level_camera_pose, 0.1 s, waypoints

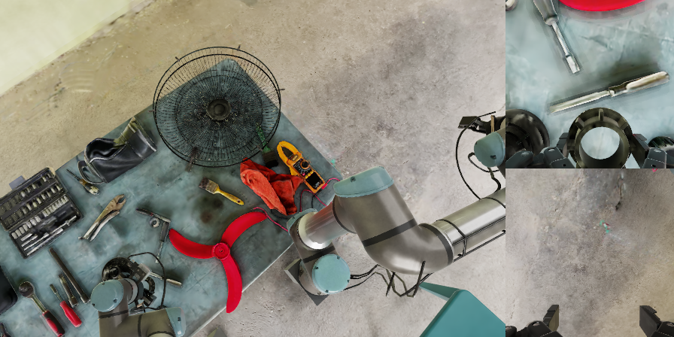R 707 982 415, 3 93 35, -91 -12 40, 88. L -382 1227 -73, 0 100 0, 80 0 -60, 70. Camera 1289, 0 96 28, 100 0 0
R677746354503593535409488540088 L404807232500600500580500440070

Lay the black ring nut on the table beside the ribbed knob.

R677746354503593535409488539088 L404808230499600500580500441030
